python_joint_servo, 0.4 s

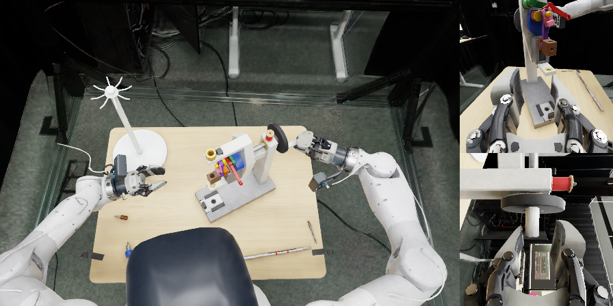R joints -14 -23 -3 -67 -93 15 -66, 522 -277 312, 36 93 0, 0 0 100, 36. L joints 52 -43 -25 -72 62 -49 56, 439 131 248, 16 -96 21, -99 -16 0, 36. Camera 17 -44 1255, 44 -3 -90, -1 -100 2
right.servo_j([-0.243, -0.403, -0.055, -1.176, -1.620, 0.259, -1.147])
right.gripper.move(0.036)
left.servo_j([0.909, -0.745, -0.434, -1.254, 1.085, -0.862, 0.981])
left.gripper.move(0.036)

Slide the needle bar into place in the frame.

right.servo_j([-0.263, -0.363, -0.063, -1.065, -1.513, 0.105, -1.329])
right.gripper.move(0.037)
left.servo_j([0.882, -0.655, -0.345, -1.482, 0.929, -0.745, 0.675])
